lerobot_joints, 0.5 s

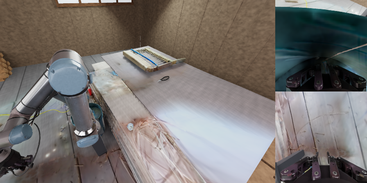R joints 264 -97 135 -126 -90 99, -360 -374 193, 3 0 -100, -97 25 -3, 32. L joints -26 -28 147 -187 -113 -58, -60 95 -125, -21 47 -86, 81 57 11, 18. Camera 60 -872 919, 41 64 -65, 84 -54 0
{"right_j1.pos": 263.7, "right_j2.pos": -97.2, "right_j3.pos": 135.2, "right_j4.pos": -126.4, "right_j5.pos": -89.7, "right_j6.pos": 98.5, "right_grip.pos": 37, "left_j1.pos": -26.2, "left_j2.pos": -28.4, "left_j3.pos": 146.8, "left_j4.pos": -187.0, "left_j5.pos": -113.2, "left_j6.pos": -57.9, "left_grip.pos": 21}

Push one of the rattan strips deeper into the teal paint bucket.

{"right_j1.pos": 263.7, "right_j2.pos": -97.2, "right_j3.pos": 135.2, "right_j4.pos": -126.4, "right_j5.pos": -89.7, "right_j6.pos": 98.5, "right_grip.pos": 36, "left_j1.pos": -26.3, "left_j2.pos": -28.7, "left_j3.pos": 147.1, "left_j4.pos": -187.5, "left_j5.pos": -113.0, "left_j6.pos": -58.1, "left_grip.pos": 0}
